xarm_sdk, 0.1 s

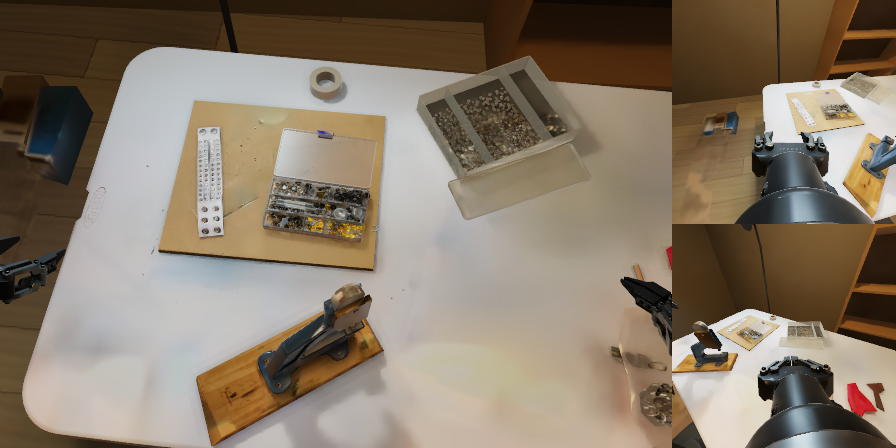R 388 -372 225, 70 44 -57, 53 -85 0, 3. L 401 386 217, 69 -16 -71, -22 -97 1, 66. Camera 121 -19 925, 43 2 -90, 5 -100 0
right.set_servo_cartesian([388.1, -371.9, 225.2, -179.6, -55.1, 31.5])
right.set_gripper_position(28)
left.set_servo_cartesian([400.8, 386.4, 217.1, 179.5, -45.0, -12.5])
left.set_gripper_position(541)

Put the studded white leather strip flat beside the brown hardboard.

right.set_servo_cartesian([396.9, -363.2, 220.4, -179.5, -55.1, 33.0])
right.set_gripper_position(20)
left.set_servo_cartesian([409.6, 377.6, 210.7, 179.6, -44.1, -12.2])
left.set_gripper_position(530)
